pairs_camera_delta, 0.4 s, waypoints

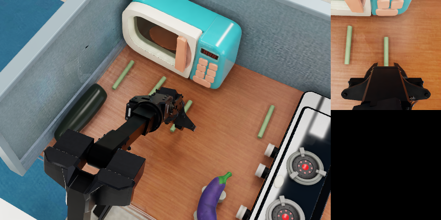R 18 20 934, 18 19 97, 86 44 -24, 29. Camera 857, 0 -49 -87

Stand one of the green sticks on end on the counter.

position x=+1 y=+10 z=+12 rotation rx=-1.4 ry=-0.2 rz=+0.9 grip=-1
